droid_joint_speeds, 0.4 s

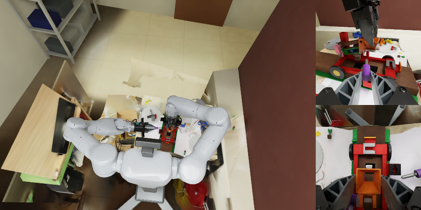R joints 9 -59 -33 -96 9 -28 67, 330 -107 129, -27 -1 -96, 10 99 -4, 36. L joints 24 -35 28 -99 -55 -26 -16, 327 6 107, 19 -93 -31, -98 -20 1, 14. Camera -155 -47 1355, 48 3 -88, 10 -99 2

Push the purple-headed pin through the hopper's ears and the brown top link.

[0.00, 0.00, 0.00, 0.00, 0.00, 0.00, 0.00, 1.00, -0.03, -0.22, -0.16, 0.40, -0.20, -0.05, -0.60, 1.00]
